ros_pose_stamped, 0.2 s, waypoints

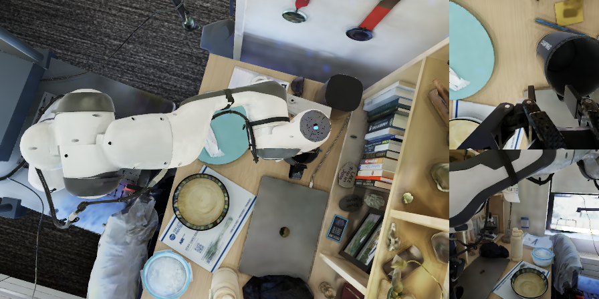R 617 211 244, 0 -2 -100, 100 -1 0, 40. Camera 468 56 1367, -3 7 -100, 95 30 -1
pose: {position: {x: 0.6167, y: 0.2107, z: 0.2443}, orientation: {x: 0.712, y: 0.702, z: -0.005, w: 0.008}}
gripper: {position: 0.0403}

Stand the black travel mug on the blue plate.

pose: {position: {x: 0.6264, y: 0.2178, z: 0.2376}, orientation: {x: 0.712, y: 0.703, z: -0.001, w: 0.000}}
gripper: {position: 0.0398}
